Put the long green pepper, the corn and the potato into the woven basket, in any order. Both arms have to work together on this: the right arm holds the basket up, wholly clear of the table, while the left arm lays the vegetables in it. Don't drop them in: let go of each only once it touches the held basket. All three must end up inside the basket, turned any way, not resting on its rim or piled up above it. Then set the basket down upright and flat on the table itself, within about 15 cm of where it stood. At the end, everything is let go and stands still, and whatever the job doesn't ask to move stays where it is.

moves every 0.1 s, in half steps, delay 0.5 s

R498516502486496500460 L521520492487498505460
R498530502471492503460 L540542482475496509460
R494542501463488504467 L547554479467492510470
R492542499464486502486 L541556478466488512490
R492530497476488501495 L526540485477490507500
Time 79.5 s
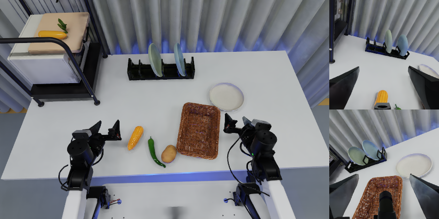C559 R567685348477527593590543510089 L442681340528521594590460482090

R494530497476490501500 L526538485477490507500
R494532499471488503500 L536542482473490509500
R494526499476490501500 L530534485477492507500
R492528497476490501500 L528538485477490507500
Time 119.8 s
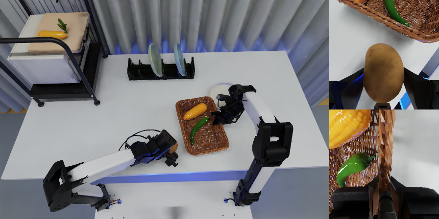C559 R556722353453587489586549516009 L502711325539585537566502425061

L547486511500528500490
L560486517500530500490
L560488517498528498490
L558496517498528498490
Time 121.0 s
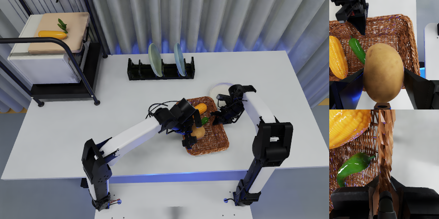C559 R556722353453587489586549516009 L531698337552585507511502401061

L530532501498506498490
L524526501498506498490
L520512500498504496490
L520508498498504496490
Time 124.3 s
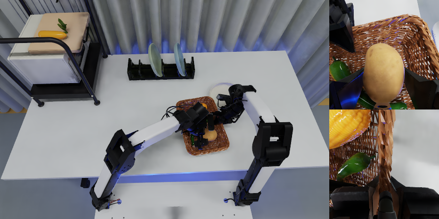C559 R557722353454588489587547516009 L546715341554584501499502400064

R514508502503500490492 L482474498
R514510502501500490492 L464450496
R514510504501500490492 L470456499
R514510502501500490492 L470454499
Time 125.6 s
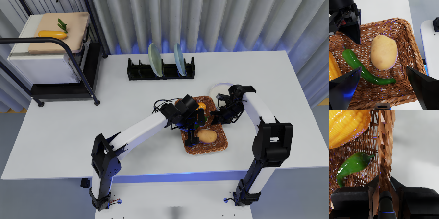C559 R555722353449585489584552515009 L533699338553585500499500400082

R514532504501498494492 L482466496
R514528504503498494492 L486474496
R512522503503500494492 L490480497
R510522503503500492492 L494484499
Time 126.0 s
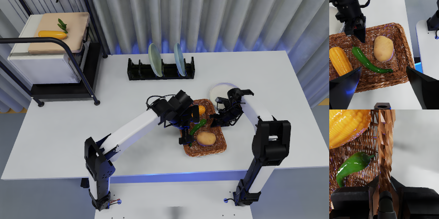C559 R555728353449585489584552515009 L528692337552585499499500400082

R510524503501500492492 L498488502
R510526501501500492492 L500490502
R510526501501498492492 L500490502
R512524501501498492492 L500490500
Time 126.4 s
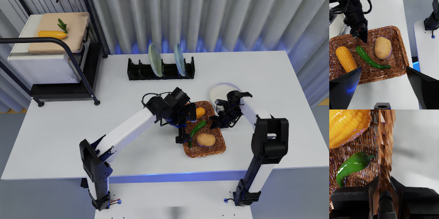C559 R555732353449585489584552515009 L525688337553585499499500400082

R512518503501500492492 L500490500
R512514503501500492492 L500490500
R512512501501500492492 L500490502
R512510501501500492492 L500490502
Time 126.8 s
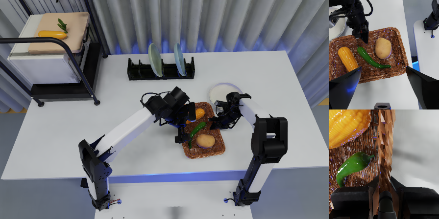C559 R555734352449585489584552515009 L524687337553585499499500400082

R512510501501500494492 L500492500
R512510501501500492492 L500494500
R512510501501500492492 L500494500
R512510501501500492492 L500494500
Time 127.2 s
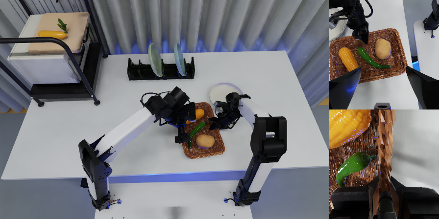C559 R555736353449585490584552516009 L524687337553585499499500400082

R510510501501498492492 L500494500
R512510501501500492492 L500496500
R512510499501500492492
R512512499501500492492
R512510501501500492492
R512508503501500492492
R512508503501500492492
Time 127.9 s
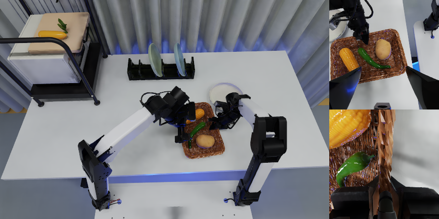C559 R555736353449585490584552516009 L524686337553585500499501400082

R512510501501500492492
R512510499501498492530
R512510499501498492530
R514512500501500490522
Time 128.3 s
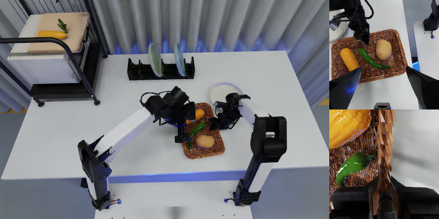C559 R555736353449585490584552515009 L524686337553585500499501400082

R520518498500500486500
R522518499500500486500
R522518499500498484500
R524520501500498484500
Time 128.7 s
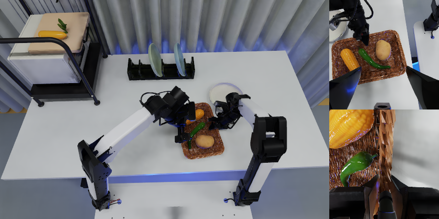C559 R554735353447584490583554515024 L524686337553585500499501400082

R540494503500500484500
R556468502500498484500
R570444502500498484500
R574434500498498484500
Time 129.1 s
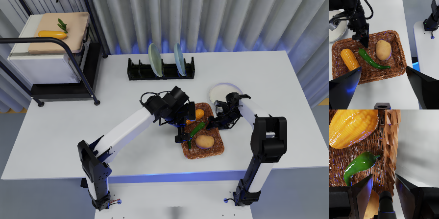C559 R554734353446583490582555515037 L524686337553585500499501400082

R571440496496496483500
R567448494494496483500
R550482490494494483500
R536510486494494483500
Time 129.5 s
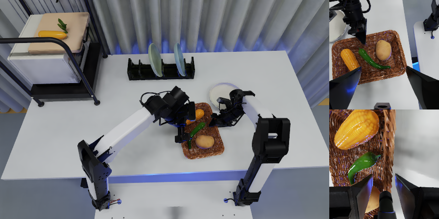C559 R557728355445583492582555515037 L524686337553585500499501400082

R527524489494496483500
R527524493496496481500
R527524493496496481500
R527524493496496481500
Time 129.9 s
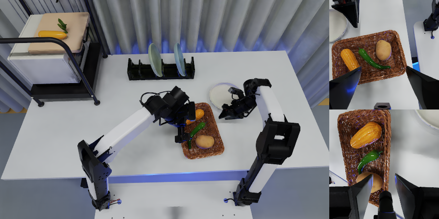C559 R566713357445583493582556515037 L524686337553585500499501400082

R525524495496496483500
R525524495496496483500
R525522495496496483500
R525522495496498483500
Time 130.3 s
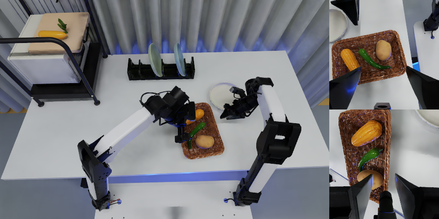C559 R566712356445583492581556515037 L524686337553585500499501400082

R525522495498498484500
R525522495498496484500
R525520495498496482500
R525520497498498482500
R527520497498498482500
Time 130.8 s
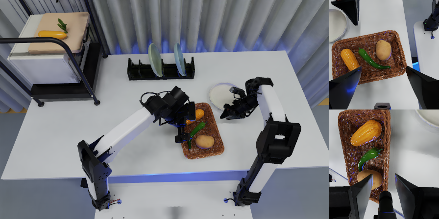C559 R566712356445583492582556515037 L524686337553585500499501400082

R527520497498498484500
R527520495498496484500
R525520497498498484500
R525520495498498484500
R525520497498498484500
R525520497498498482500
R525520497498498482500
R525520497498496484500
R527520497498496484500
R527520497498498484500
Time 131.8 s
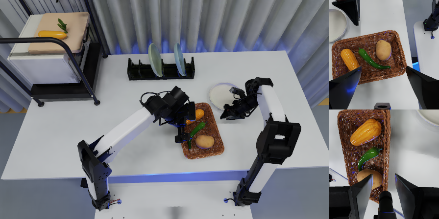C559 R566712356445583491581556515037 L524686337553585500499501400082

R525522495496498483500
R525522495496498483500
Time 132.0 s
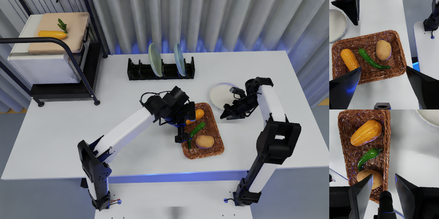C559 R566712356445583492582556516037 L524686337553585500499501400082

done
